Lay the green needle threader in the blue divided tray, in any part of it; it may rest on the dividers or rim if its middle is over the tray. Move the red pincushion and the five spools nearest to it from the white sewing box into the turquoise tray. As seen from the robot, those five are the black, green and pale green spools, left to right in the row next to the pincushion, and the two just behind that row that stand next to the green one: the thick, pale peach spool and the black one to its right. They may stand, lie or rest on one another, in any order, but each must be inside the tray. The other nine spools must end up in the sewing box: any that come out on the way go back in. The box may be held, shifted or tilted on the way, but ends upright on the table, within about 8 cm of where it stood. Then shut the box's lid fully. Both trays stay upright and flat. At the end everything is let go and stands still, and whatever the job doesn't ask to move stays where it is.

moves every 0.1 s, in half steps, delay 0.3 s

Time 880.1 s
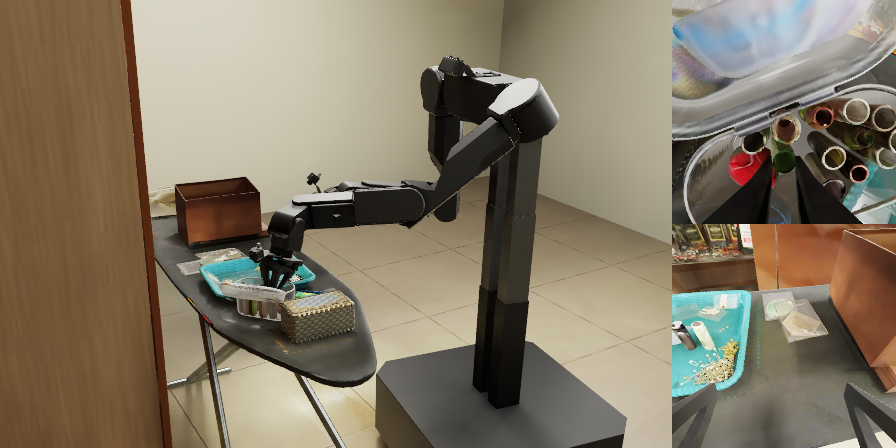C519 R472676751412536470468502595099e583674801 L464689654477593472419497559017e546634663

L498498493498500499495
L498498499498502499506
L498496499
L499496497
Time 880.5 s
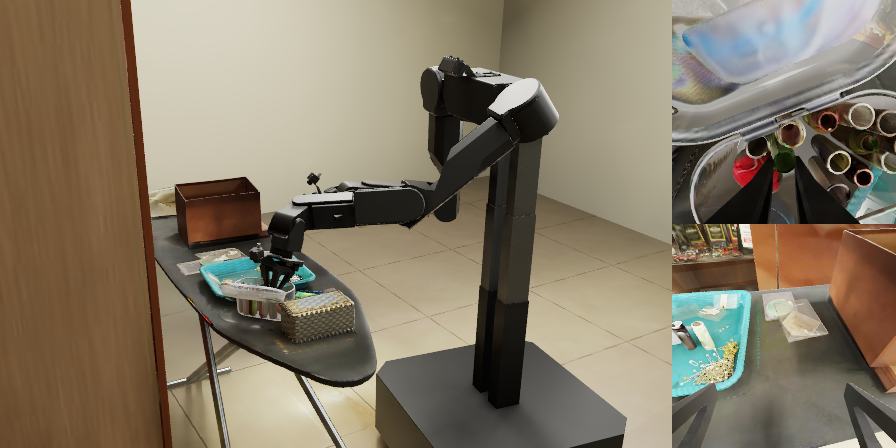C519 R472676751412536470468502595099e583674801 L464689652477593471419498559016e547634663

hold
hold
hold
hold
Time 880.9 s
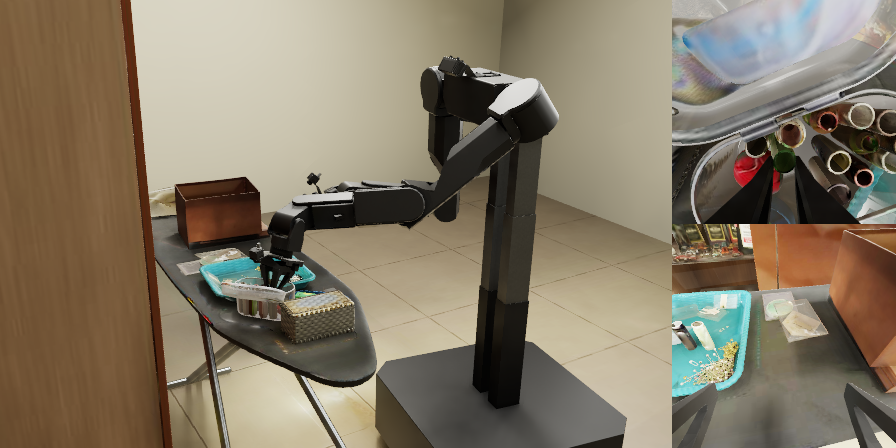C519 R472676751412536470468502595099e583674801 L464689652477593470419499559016e546634663

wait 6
L500486500
L498470499
L497450503499506508500
L498438510496514516500
L503436514492522521500
L516450521496526518500
L520450522496528518500
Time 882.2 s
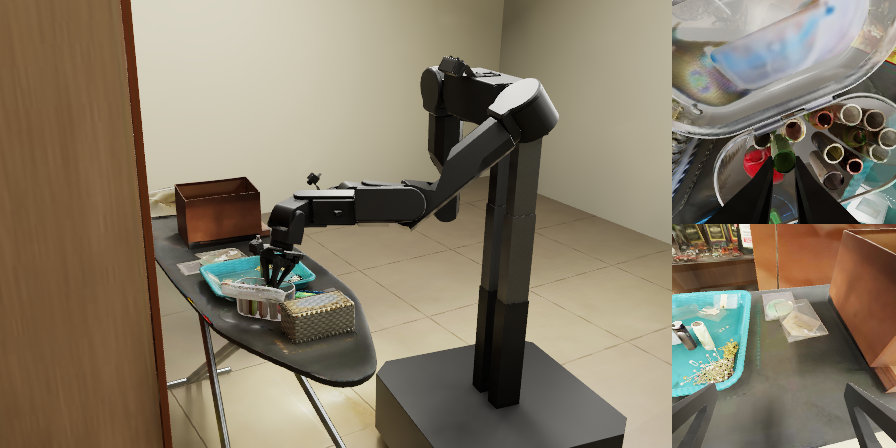C519 R472676751412536470468502595099e583674801 L464682651475592470421498561016e548634659

L515438516492530521500
L512448532495532519500
L512466547496530516500
L510496570498528506500
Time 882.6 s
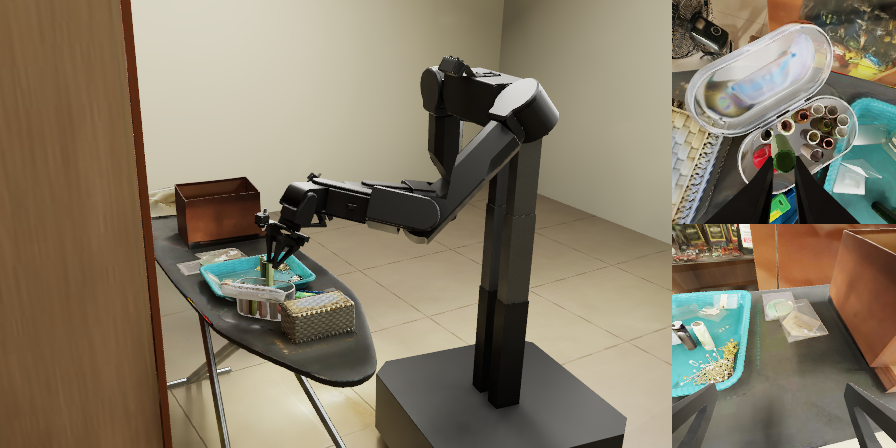C519 R472676751412536470468502595099e583674801 L465668652458586470432493573016e554637650

L506516583500528500500e501508509
L503524578501524498500e498506512
L503520578501524498500
L501516584501524498500
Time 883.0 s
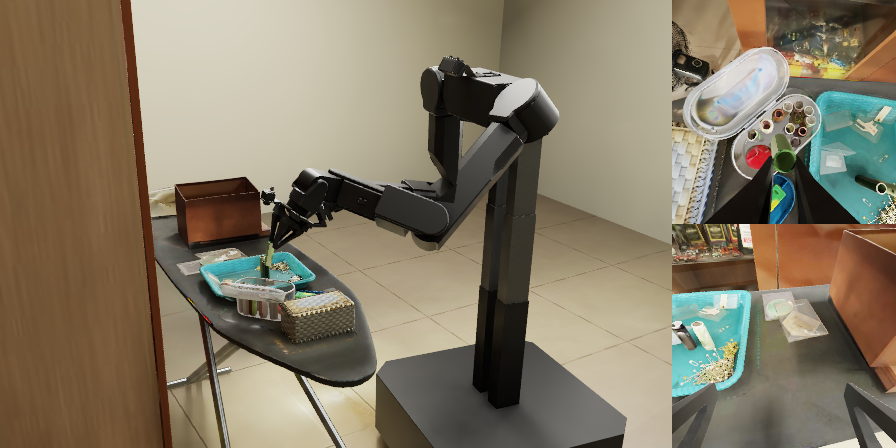C519 R472676751412536470468502595099e583674801 L465660659445580476449491585016e558638646

L502518588503524497500
L500520598503526497500
L501522594503526499500
L503522589503524497500
